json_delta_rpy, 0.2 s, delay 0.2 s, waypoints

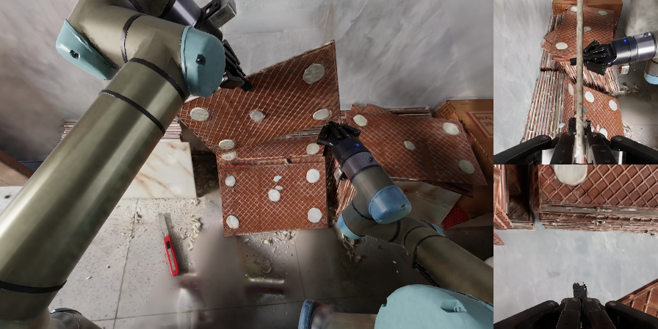R 573 -257 354, 97 14 -19, -14 99 1, 0. L 554 -8 509, 4 -63 -78, -100 -3 -2, 9. Camera 126 26 858, 52 -6 -85, -6 -100 3

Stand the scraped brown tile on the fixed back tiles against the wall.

{"right": {"position": {"x": 1.1, "y": -12.2, "z": 28.0}, "rotation": {"roll": -0.3, "pitch": 0.0, "yaw": -0.9}}, "left": {"position": {"x": -1.1, "y": -0.3, "z": 2.0}, "rotation": {"roll": -5.9, "pitch": 0.0, "yaw": 0.1}, "grip": 0.00}}
